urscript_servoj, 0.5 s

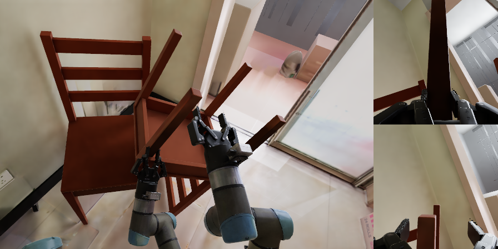R joints 86 -102 54 -144 -77 -157, 425 -146 1019, 97 14 19, 20 -92 -34, 84. L joints 21 -84 91 119 -41 -109, 477 -2 739, 84 -9 53, 12 -93 -35, 37. Camera -10 8 1447, 66 -15 -74, -5 -99 16
servoj([1.5023, -1.7835, 0.9454, -2.5063, -1.3520, -2.7405]) # right
rq_move(11) # right
servoj([0.3725, -1.4576, 1.5813, 2.0692, -0.7179, -1.9069]) # left
rq_move(148) # left

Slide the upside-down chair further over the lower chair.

rq_move(10) # right
servoj([0.3842, -1.4857, 1.6243, 2.0513, -0.7211, -1.9273]) # left
rq_move(255) # left
